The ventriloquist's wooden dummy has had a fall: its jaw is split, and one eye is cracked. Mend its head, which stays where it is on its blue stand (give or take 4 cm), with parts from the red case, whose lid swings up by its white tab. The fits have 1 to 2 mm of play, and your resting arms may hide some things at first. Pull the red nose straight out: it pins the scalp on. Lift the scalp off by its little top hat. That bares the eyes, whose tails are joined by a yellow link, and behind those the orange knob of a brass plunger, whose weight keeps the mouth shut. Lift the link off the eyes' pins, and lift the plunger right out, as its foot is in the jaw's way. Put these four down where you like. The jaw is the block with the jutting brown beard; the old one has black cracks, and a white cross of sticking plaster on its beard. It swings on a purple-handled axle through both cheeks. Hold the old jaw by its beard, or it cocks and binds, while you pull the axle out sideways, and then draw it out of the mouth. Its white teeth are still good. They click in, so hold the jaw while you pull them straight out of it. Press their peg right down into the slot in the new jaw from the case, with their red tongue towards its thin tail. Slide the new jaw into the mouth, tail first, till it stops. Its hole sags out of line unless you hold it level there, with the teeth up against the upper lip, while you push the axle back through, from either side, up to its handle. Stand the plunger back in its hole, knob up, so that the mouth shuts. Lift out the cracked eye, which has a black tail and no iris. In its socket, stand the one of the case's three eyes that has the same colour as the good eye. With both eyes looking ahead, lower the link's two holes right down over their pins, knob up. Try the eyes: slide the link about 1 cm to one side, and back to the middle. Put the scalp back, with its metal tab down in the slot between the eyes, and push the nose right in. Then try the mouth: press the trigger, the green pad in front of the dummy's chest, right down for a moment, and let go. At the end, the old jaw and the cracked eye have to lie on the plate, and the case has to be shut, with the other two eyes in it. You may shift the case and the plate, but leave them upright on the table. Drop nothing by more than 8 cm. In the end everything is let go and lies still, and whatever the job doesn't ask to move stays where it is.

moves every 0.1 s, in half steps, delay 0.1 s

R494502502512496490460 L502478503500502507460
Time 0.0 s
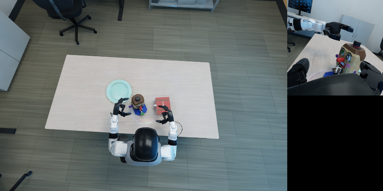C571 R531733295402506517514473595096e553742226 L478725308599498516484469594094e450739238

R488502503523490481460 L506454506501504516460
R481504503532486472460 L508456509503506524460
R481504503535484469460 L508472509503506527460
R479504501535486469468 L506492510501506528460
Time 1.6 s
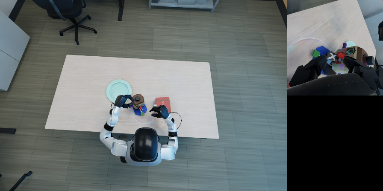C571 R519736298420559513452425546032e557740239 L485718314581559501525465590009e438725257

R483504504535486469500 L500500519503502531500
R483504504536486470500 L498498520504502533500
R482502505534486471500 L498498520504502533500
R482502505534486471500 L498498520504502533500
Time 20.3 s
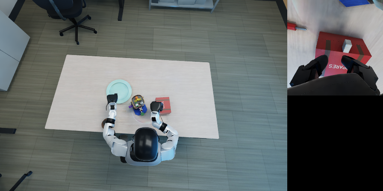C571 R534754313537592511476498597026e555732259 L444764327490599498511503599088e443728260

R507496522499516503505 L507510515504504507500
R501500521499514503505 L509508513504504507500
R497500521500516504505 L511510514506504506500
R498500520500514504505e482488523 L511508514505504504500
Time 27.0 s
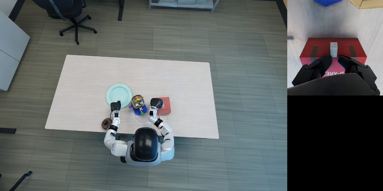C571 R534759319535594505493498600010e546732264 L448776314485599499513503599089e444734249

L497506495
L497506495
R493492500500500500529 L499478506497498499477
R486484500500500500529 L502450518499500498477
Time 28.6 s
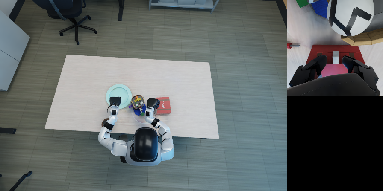C571 R527758318535594503494499600030e541731266 L455744316489599494527508596071e436724255

R499510498498500501505 L534430516509514492500
R503510501500500500505 L547442518509516492500
R503510501500500500505 L561450521509518492500
R504512500500500500505 L579446523508522490500
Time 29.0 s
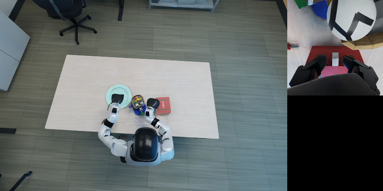C571 R527759318535594504493499600030e541731266 L462735318492600497536506593071e438722261

R502512499498500501505 L561462518506518491500
R502510499498500501505 L563474517505516492500
R503510501498502501505 L569484520505518492500
R502512499498500501505 L582484524506520491500
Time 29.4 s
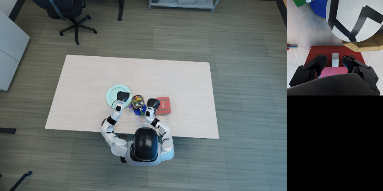C571 R528761318535594503493499600030e541731265 L472732320495600497545505589071e442721266

R503512501498502501505 L562484522508514495500
R500510500498500501505 L553488521508512495500
R502508499498500501505 L546490520510510494500
R500508500500500500505 L545490519510510494500
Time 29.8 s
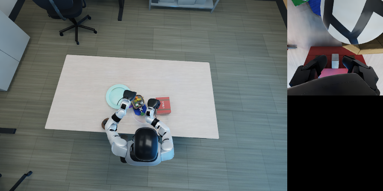C571 R529762318535594503494499600030e541732265 L482733322498600496552505585071e447722271

R500508500500500500505 L538488519511508495500
R502506499500500500505 L532486517510508496500
R499506498498500501505 L527484516510506496500
R499504498498500501505 L526482514510506496500
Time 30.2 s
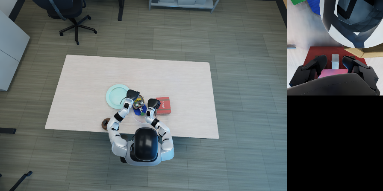C571 R529763318535593503494499600030e541732265 L488735323498600496556504583071e451722273

R497504499498500501505 L526482514510506494500
R498504501498500501505 L526482514510506494500
R500504500498500501505 L526482514510506494500
R500504500500500500505 L520480513510504496500
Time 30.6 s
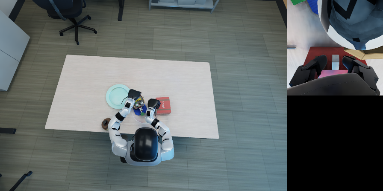C571 R529763318535594503494500600030e541732264 L491736324499600496558504581071e452722274

R500502500500500500505 L515478512510502496500
R500502500500500500505 L512476511510502496500
R500502500500500500505 L512476511511502495500
R502500499500500500505 L509476511510502494500
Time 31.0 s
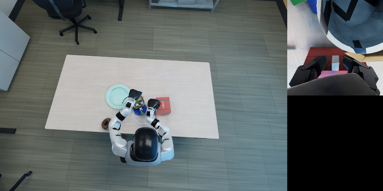C571 R529764318535594503494499600030e541732264 L491736324499600496559504581071e453722274

R502500499500500500505 L509478511510502494500
R499500498500500500505 L507482507507502496500
R497500499500500500505 L506486506
R498500501500500500505 L504492502
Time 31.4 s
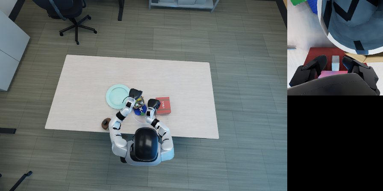C571 R529764318535594503494500600030e541732264 L492733325500600500559500581071e453722275

R500498500500500500505
R501500502500500500505
R500498500500500500505
R498498501500500500505
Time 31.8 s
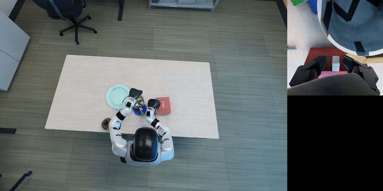C571 R529764318535594502494500600030e541732264 L493733325501600501559499580071e454722275

R498498501500500500468 L500500500500500500460
R500498500500500500468 L500500500500498500460
R501498502502500499478 L500510500500498500465
R500500500500500500491 L498518501500498500481
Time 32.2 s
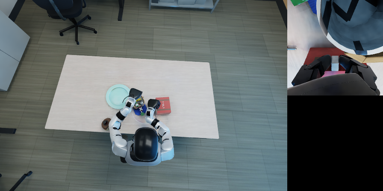C571 R529764318535594502494500600014e541732264 L493733325501600500559499581036e454722275

R500500500500500500491 L497524499500500500491
R500500500500500500491 L497526499
L499524498
L499524498
